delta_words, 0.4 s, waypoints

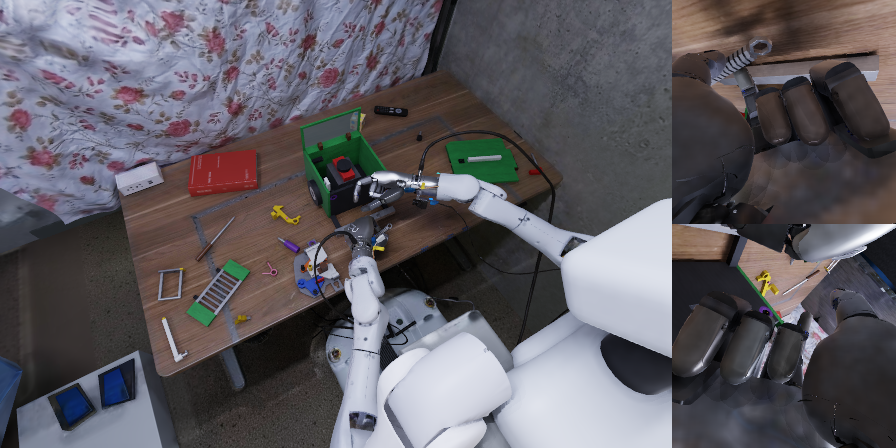R 68 787 533, -67 54 -50, 51 -16 -85, 27, tips -63 -143 231, -62 -180 230, -25 -142 141, -5 -144 132, 11 -151 128. L 142 913 511, 48 83 27, -61 11 78, 10, tips -65 154 212, -67 176 217, -35 149 126, -22 154 116, -3 163 109. Camera 963, 0 86 51, 100 0 0

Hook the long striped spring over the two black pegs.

R right 146 down 59 away 56 tipnear 14 ccw 1 tipleft 5 open 2t500499500l500500500 L right 57 up 13 away 39 tipaway 7 ccw 9 tipright 25 close 10
